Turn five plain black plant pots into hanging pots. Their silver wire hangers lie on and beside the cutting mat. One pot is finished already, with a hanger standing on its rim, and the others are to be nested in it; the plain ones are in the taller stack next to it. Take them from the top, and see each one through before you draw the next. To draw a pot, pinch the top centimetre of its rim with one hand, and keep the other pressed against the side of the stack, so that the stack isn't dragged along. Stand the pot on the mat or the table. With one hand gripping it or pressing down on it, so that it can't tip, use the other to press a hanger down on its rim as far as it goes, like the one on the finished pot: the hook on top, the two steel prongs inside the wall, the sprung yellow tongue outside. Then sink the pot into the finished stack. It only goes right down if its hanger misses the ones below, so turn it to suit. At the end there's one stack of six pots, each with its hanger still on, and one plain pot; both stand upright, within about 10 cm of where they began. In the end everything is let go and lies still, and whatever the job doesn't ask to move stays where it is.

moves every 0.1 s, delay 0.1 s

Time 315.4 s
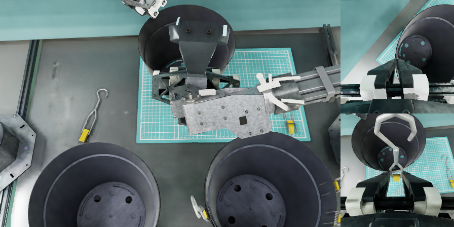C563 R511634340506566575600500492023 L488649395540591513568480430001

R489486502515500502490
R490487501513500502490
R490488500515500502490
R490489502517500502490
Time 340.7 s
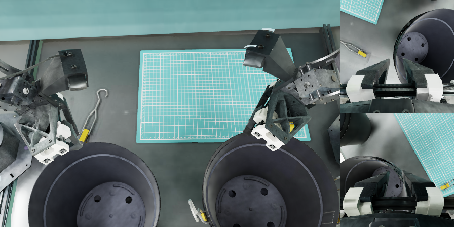C563 R535634312456590502549522584027 L455637307535593493536479409027

R465497500500495506500
R467497499500495506500
R468497498500495506500
R469497498500494506500
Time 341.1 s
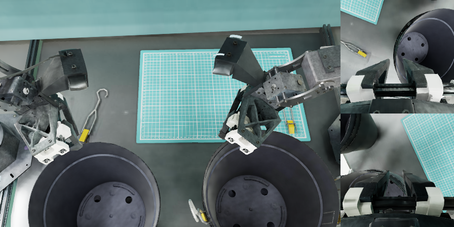C563 R523638311453588499541522588027 L455637307535593493536479409027

R471497498500494507500
R472496498500494507500
R473495498501494507500
R474495498501494507500
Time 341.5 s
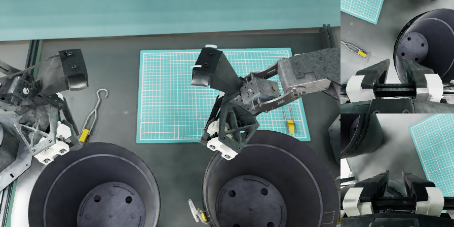C563 R514642310451587496533523592027 L455637307535593493536479409027

R475495498500493507500
R475495498500493507500
R477494498500494507500
R479493498500494507500
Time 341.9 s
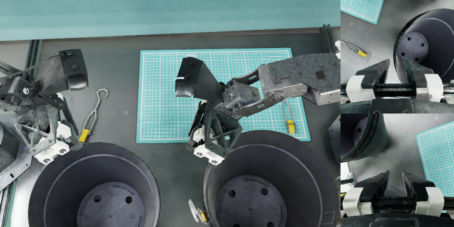C563 R507645309448585493523522595027 L455637307535593493536479409027

R479493497500493507500
R479492498500493508500
R479492498500493508500
R481491498500493508500
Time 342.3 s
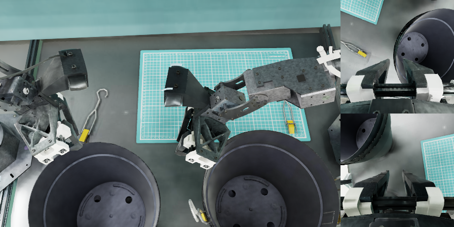C563 R503648308447584489514521597027 L455637307535593493536479409027

R482491499500493508500
R483490498500493508500
R482489499500493508500
R483489499500493508500
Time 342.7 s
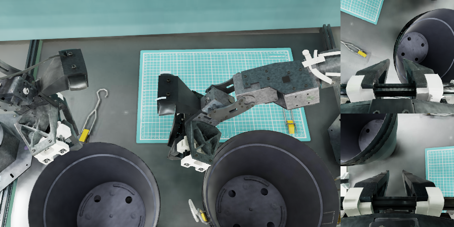C563 R498651306444581484501520598027 L455637307535593493536479409027

R487487500499496507500
R487486500499496507500
R487486499499495507500
R488486500500495507500
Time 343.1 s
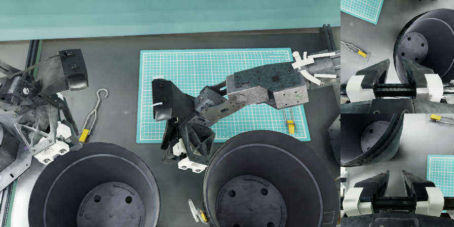C563 R495653306443580480491519598027 L455637307535593493536479409027

R488485500500494507500
R487485500500493508500
R489485500499495507500
R490484501499497506500
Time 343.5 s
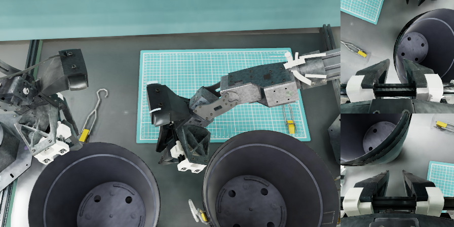C563 R493655305443578475481517597027 L455637307535593493536479409027

R491483501499497506500
R492483501499498505500
R493483502499500505500
R494483502499500505500
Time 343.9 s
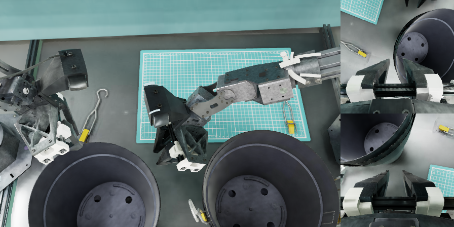C563 R491655305442577473477517596027 L455637307535593493536479409027

R495483501499500504500
R495483502499501504500
R496484501499501504500
R497487501499501503500
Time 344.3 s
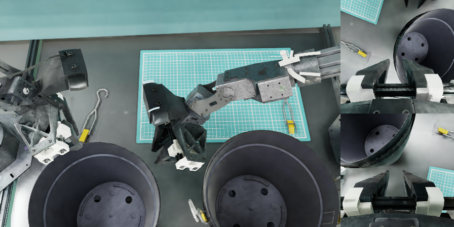C563 R491654305441576472477517596027 L455637307535593493536479409027

R498488500
R499492500
R500496500
hold
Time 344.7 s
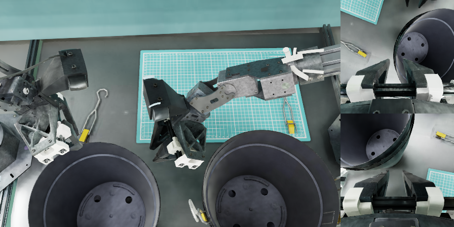C563 R490651305439574472477517596027 L455637307535593493536479409027

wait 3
L501505499500501501500
L501509498501501501500
L501514497
L501518497502501501500
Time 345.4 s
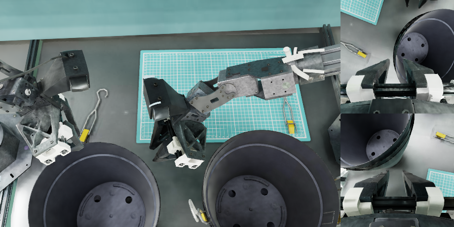C563 R490651305439574472477517596027 L455638306535593493536479409027

R498499497 L500515497
R496500495 L499510498
R494499491 L498506499
R492501489 L499505500
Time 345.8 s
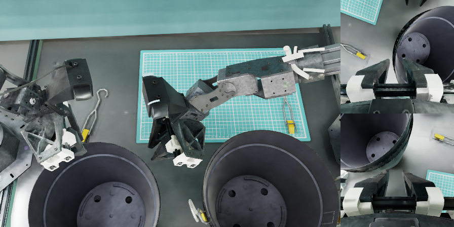C563 R489649305438574473478517596027 L456641306535593494535481408027

R492504486501499499500 L499504500
R493507486 L498504500
R496508490 L498504500
R498508492 L499503500
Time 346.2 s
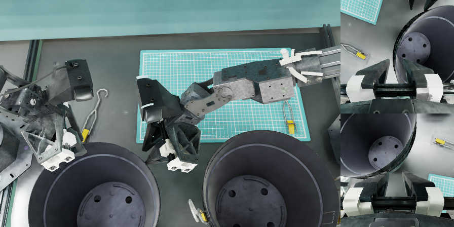C563 R486647303437573473478516596027 L456641306535594494535481408027

R499509495
R499509495
R500509495 L500500500501500501473
R500509495 L500500500501500501473
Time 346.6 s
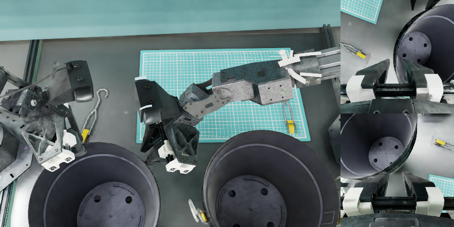C563 R486647302437573473478516596027 L455642306534594494535481408027

R500507496 L500499499500500500486
R500504498 L501498500
R500503498
R500503498
R501503499 L500494500
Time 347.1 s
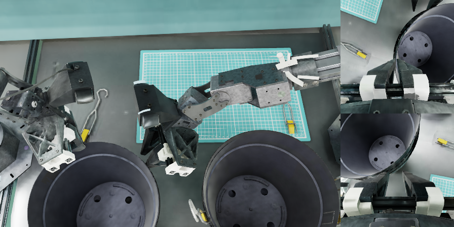C563 R486649301438574473477516596027 L455643306534594495535482408001

R500503499 L500490500
R500502499 L501479500
L501468500
R501502499 L501459500
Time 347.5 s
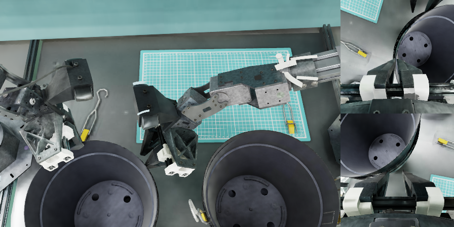C563 R486649301438574473477516596027 L455639306533594495536483408001

R501502499 L500455500
R501502498 L499459500
R500501498 L499459500
R500501498 L499457500
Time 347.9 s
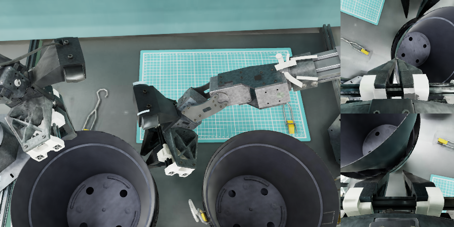C563 R486649301438574473477516596027 L455626306533594495536482408001

L500455500
R500502498 L500468500
R500502498 L501472500
R500501498 L501473500
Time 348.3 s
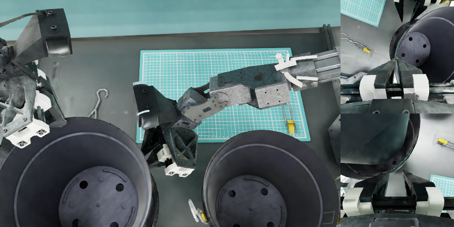C563 R486649301438574473477516596027 L455613306533594495536482408001

R500501498 L501474500
R500501498 L500478500
R500501498 L500481500
R500502498 L500485500
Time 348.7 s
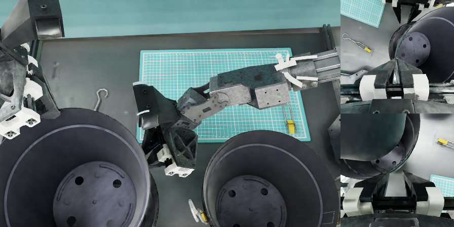C563 R485649301438574473477516596027 L455605305533594495536482408001

R499501498 L501489500
R500502498 L501491500
R500501498 L500491500
R500500498 L500490500
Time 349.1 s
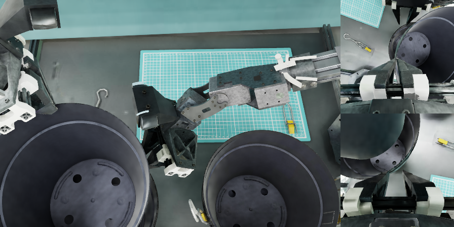C563 R485649301438574473477516596027 L455602305533594495536482408001

R501501498 L501489500
R500501498 L501490500
R500501498 L500493501
R501501498 L500496500
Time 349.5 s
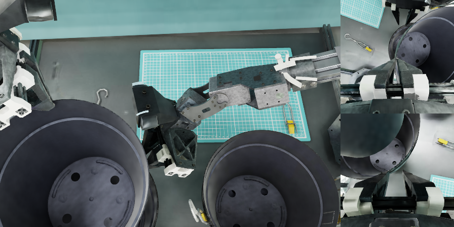C563 R485649301438574473477516596027 L455600305533594495536482408001

L500498500
hold
R501501498 L501498500
L501498500
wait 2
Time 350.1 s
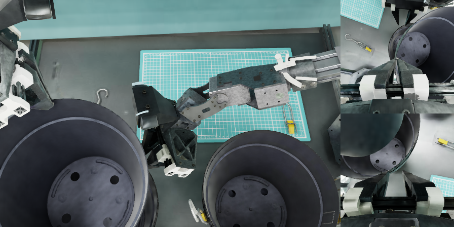C563 R485649301438574473477516596027 L455599305534594494535482408001

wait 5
R505500503 L500499502500499500500
R509498506 L501498503500498500500
R519490514 L504496512500494500500
R526480523500501502500 L507494521500490500500
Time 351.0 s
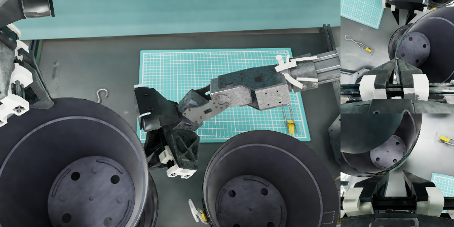C563 R488651300440575472477517596027 L456598306534594494535482408001

R523470527499503504500 L507494523500490500500
R523466533499504504500 L508494527499487500500
R525466533499504503500 L510493530499486500500
R525466532499504504500 L510493531499485500500
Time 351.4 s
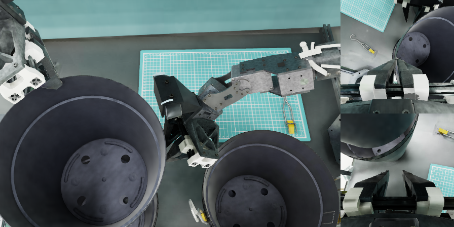C563 R497646305441575471476518595027 L459596314535594498546481413001

R526468533500504503500 L510496533499483500500
R527469533500503502500 L510498535499481500500
R521474528500503502500 L508499529499485500500
R521474529500504503500 L508502530499484500500
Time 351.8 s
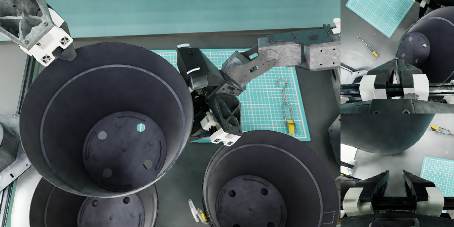C563 R506638312440575471477518596027 L463594325535594504562480424001

R524475531500504502500 L509505532499482500500
R527472535500504502500 L510511536500479499500
R528473537499504501500 L509517537500478499500
R519480527500504501500 L505515526500485500500
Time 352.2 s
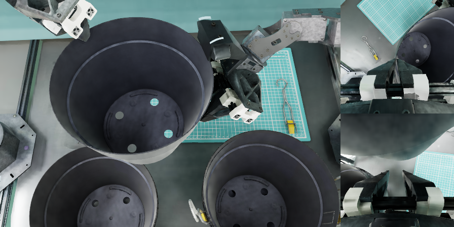C563 R513633319440575472479519596027 L466596334534594509574479437001

R518482528500504500500 L503520521499487501500
R521481531500504500500 L504525521499486501500
R523479539500506500500 L504531522499485501500
R523477542500507500500 L502533522500486501500
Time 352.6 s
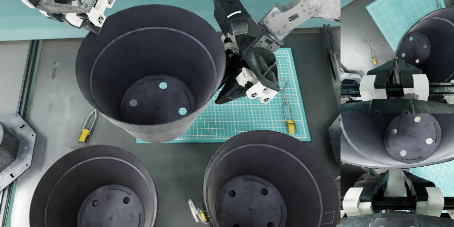C563 R521628327442577472482521596027 L469603344532593515586478454001

R520478542500506499500 L500533518500489501500
R517478543500506499500 L500532516500490500500
R514481544500507499500 L499532514499491500500
R511485544501507498500 L499531513499492501500
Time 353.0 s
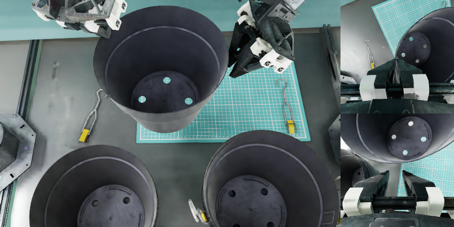C563 R528624339444579474488523597027 L470613349530593519591477465001

R506491544500508497500 L498530512500493501500
R502495545501508496500 L498529510500494501500
R499498543501508496500 L498526509500495501500
R496500539501508496500 L497525508500495501500
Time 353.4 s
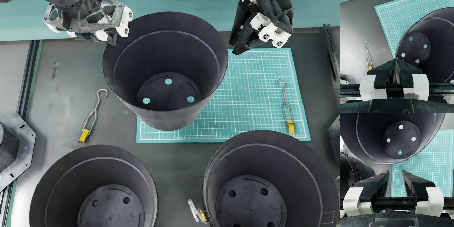C563 R530623349447582477494524597027 L471621352529593520593477471001

R493502536500508496500 L497524508500495501500
R490503535501508497500 L496524508500496501500
R489504534501508497500 L497523508500496500500
R488505532501508497500 L496522507500496500500
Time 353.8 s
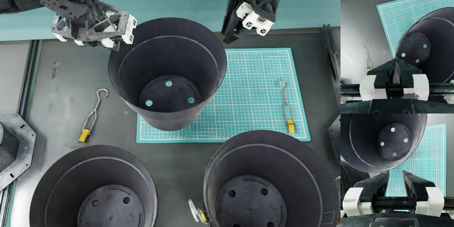C563 R527626358452585480502524597027 L471629355528594521594477475001

R487504529501508497500 L496521506500497501500
R487504528501508498500 L496521506500497501500
R487503525502506498500 L496520506500497501500
R487503523502506498500 L496519506
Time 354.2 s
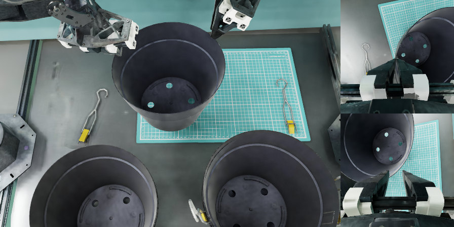C563 R521631366456588483510524597027 L471636357528594522595477478001

R487502521502506499500 L496518505499497501500
R487501519502505499500 L496517505
R488501518501505500500 L496517504
R488501517501505500500 L496517502
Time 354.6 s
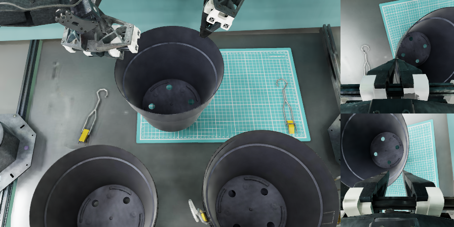C563 R516635370460590485515523596027 L471642358527594522595477480001

R489500517502504500500 L496516501
R489498517502504500500 L496516500
R489497516502504500500 L495515500
R490497516502505500500 L495513500
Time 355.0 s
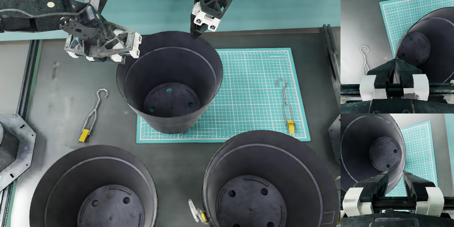C563 R511639373462591486519523596027 L471646358527594522595477481001

R491497515502504501500 L495509501
R492496515502504501500 L496507501
R493495515502504501500 L496505501
R494494514502504501500 L495505501
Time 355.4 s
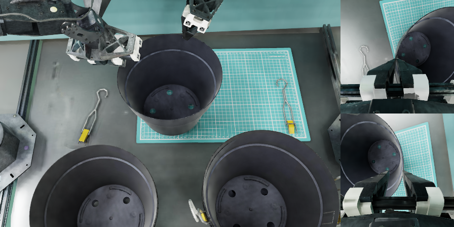C563 R508642375464592487522522595027 L471648358527594522595477481001

R496493512501503502500 L495504501
R496492513501503502500 L495503501
R496492513502503502500 L495503501
R497491512502503502500 L495503501
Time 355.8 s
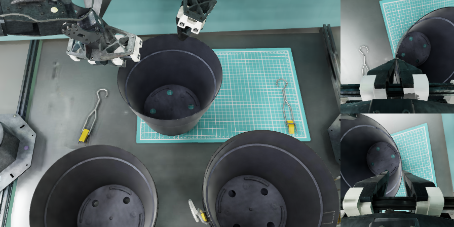C563 R505644376465593487523522595027 L471649358527594522595477481001

R498491512502503502500 L496502500
R498491512502503502500 L497501500
R500490512502503502500 L497501500
R501488511502502502500 L497501500
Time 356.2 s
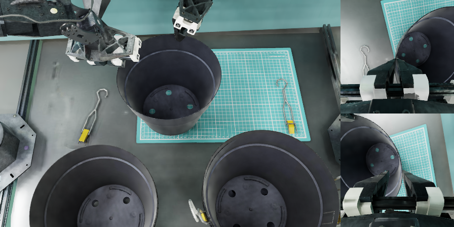C563 R504645376466593488524521595027 L471649359527594522596477481001

R502488511501502503500 L498500500
R502488511501502503500
R502487511502503503500
R502487511502503503500
R502489509502502502500
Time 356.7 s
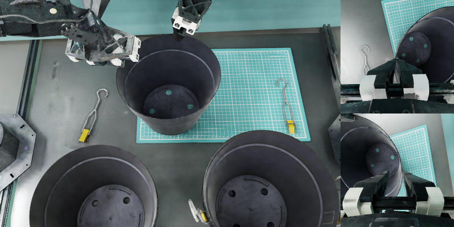C563 R504644376466593488524521595027 L470649359527594522596477482001

R502490508501502502500
R502491506
R502494503
R501495500
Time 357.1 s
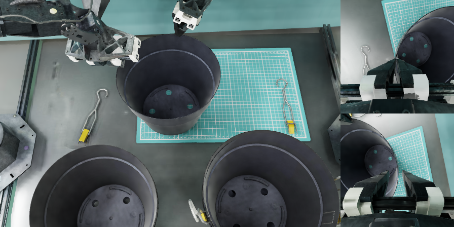C563 R504643379465593489526521594027 L470649359527594522596477482001

R500497499
R500498498
R500499499
hold
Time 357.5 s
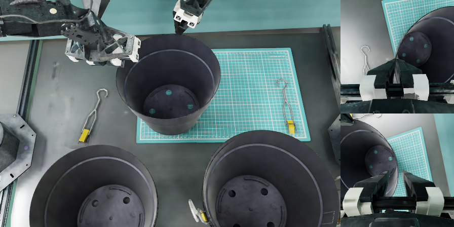C563 R504642379464593490526521594027 L470649359527594522596477482001

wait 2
L500500500500500500528
L500499500500500500528
L500494501501500499519
L500489501
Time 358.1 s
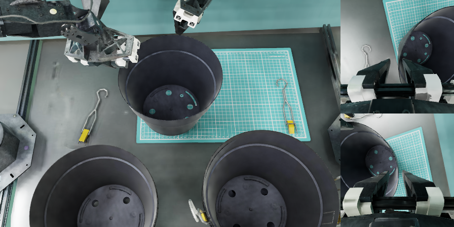C563 R504642379464593489526521594027 L469650358526594522596478482026

L494482500500500498511
L488477499500500498511
L481483496499501497506
L475492493498501497500
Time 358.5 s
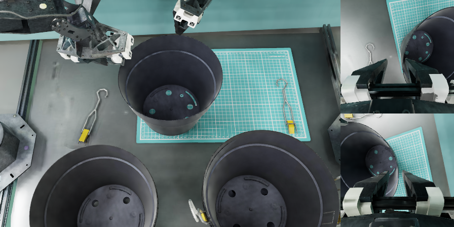C563 R504642379464593489526521594027 L467647358525594521596479482037

L473505489496501499500
L475512488495501500500
L480518488494502501500
L483520489493502501500
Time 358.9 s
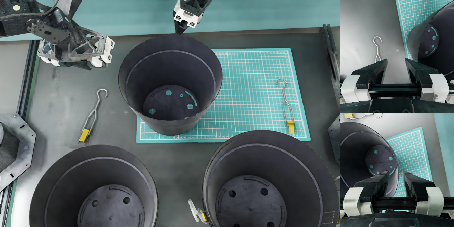C563 R504642379464593489526521594027 L456647355526595517596477482038

L487521490493502502500
L489522490493502502500
L491523490492502503500
L492524490492502504500
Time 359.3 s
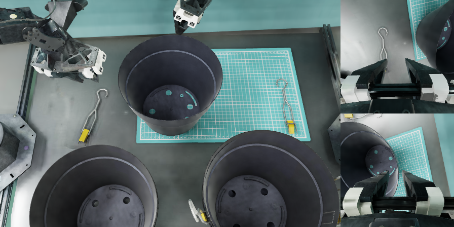C563 R504642379464593489526521594027 L451655351524597508596478482038

L493525491491501504500
L495525491491502505500
L496523492491502505500
L496522492491502505500
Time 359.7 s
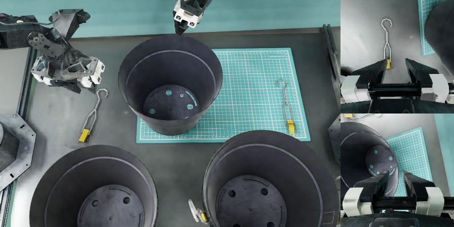C563 R504642379464593489526521594027 L448662348520598499596481482038

L496521492491502505500
L496521492491502505500
L497521492491502506500
L497521492491502506500
